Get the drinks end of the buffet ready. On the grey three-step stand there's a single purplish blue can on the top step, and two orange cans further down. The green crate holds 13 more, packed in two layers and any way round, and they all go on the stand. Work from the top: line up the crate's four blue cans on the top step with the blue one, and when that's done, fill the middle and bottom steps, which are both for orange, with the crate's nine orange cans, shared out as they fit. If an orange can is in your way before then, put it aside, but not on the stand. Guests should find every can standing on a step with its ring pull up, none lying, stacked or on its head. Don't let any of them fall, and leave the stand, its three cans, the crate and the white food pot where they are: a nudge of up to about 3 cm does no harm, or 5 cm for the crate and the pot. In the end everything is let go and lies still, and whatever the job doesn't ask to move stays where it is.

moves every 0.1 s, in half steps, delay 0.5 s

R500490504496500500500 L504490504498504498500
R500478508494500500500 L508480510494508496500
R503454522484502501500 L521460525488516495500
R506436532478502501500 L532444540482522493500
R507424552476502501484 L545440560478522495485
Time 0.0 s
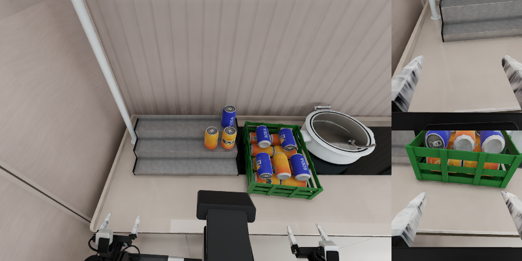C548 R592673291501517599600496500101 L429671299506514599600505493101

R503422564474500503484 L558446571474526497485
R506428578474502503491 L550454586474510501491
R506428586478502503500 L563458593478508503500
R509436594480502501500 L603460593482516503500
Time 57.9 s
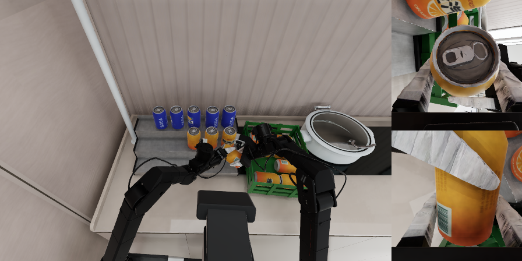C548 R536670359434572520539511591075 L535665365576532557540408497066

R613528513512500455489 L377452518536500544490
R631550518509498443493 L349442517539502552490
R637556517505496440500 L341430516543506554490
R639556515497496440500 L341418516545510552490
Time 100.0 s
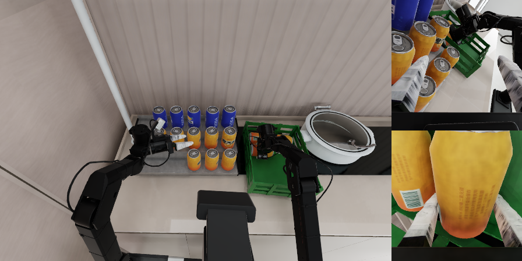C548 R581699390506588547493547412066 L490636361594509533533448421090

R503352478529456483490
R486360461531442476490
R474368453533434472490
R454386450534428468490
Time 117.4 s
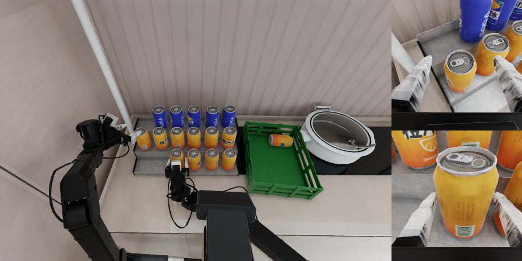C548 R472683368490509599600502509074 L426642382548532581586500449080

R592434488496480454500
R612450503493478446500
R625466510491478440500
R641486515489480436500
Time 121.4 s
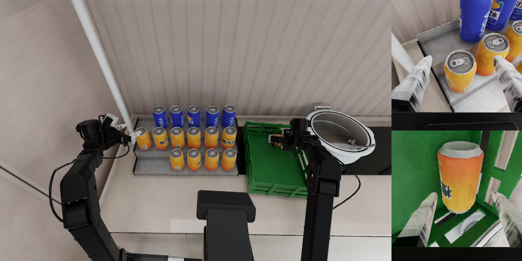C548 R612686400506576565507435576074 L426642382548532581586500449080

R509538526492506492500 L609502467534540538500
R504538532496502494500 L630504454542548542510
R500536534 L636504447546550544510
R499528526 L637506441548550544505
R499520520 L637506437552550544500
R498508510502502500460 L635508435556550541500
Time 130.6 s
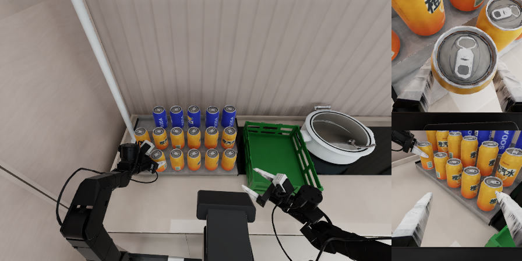C548 R544647325429511569569500572085 L453674363546558567582499443066

L499516514502502500490
L499532528504502500490
L497548528
L497558520
L498542510494500500490
L500524504
L500514500496500500517
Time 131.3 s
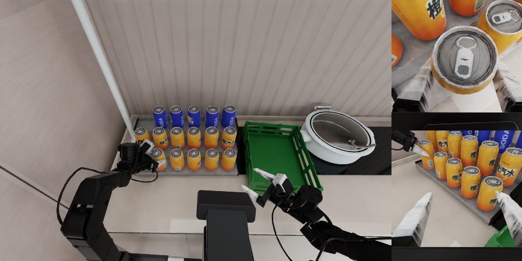C548 R544647325428511569569500572085 L453673366547555569582501443066

L500514500498500500517
L491504488498500500515
L483504471492500500500
L470488451492498500500
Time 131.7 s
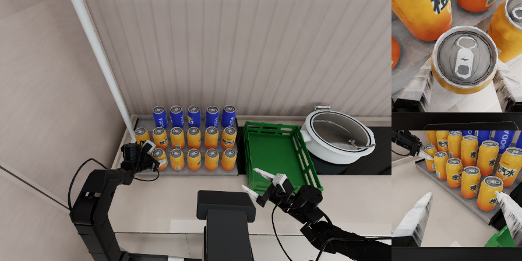C548 R544647325428511569569500572085 L453680369547555569582501443066

L459472440494498500500
L473460439502492504500
L489454446510486506500
L529444445520486501500
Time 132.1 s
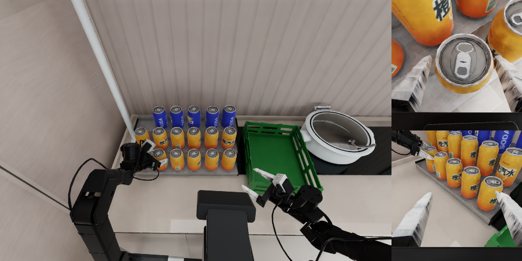C548 R544647325428511569569500572085 L452678369548553570581502442081

L555434443530484499500
L571428434533488488500
L576426426533494480500
L566436425529498477500
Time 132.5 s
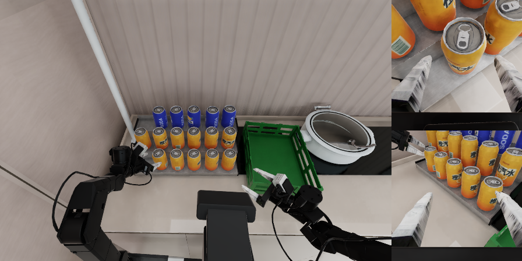C548 R544647325428511569569500572085 L447672362546554570582503443081

L560446425523502473500
L543470440513504479500
L532486454505506486500
L517506475498504494500
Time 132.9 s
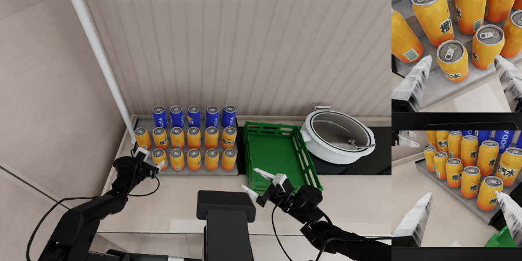C548 R544647325428511569569500572085 L452659355535537586590511458081

L509516488496504500500
L502522496494502504500
L500524498492500504500
L500524498492500504500
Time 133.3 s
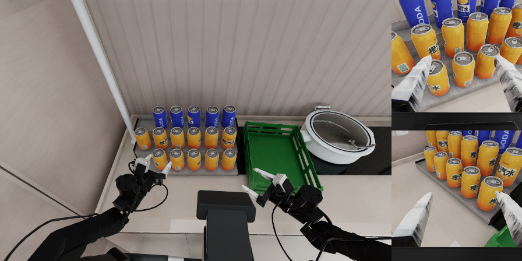C548 R544647325428511569569500572085 L462644343536512593593502463081

L500524498492500504500
L500518500494500504500
L500512500
L500506500
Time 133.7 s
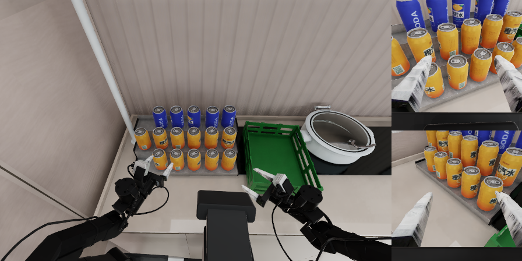C548 R544647325428511569569500572085 L463642341538509592592500462081

L500506500
hold
hold
hold
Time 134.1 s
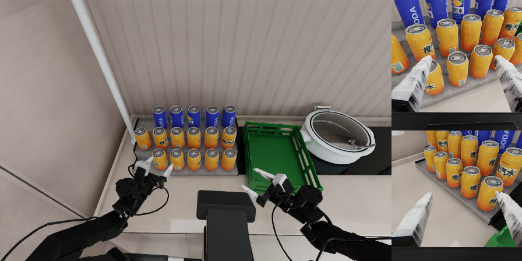C548 R544647325428511569569500572085 L463644341538511592592501462081

hold
hold
hold
hold
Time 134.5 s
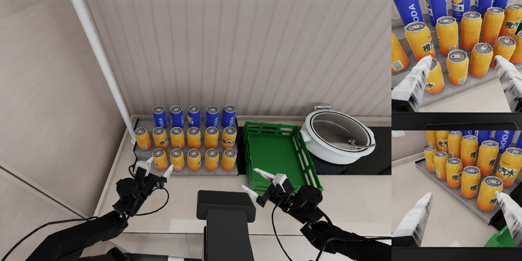C548 R544647325428511569569500572085 L463645341538512592592501462081

hold
hold
hold
hold
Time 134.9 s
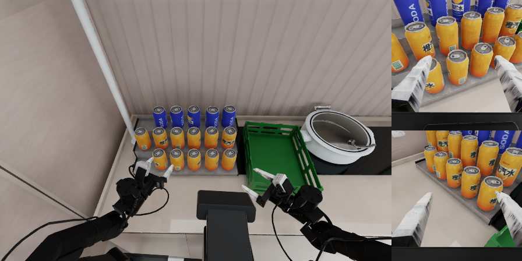C548 R544647325428511569569500572085 L463645341538513592592501462081

hold
hold
hold
hold
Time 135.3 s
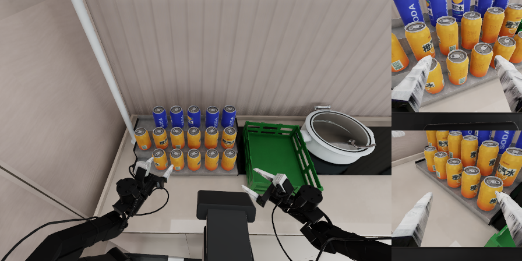C548 R544647325428511569569500572085 L463645341538513592592501462081

done
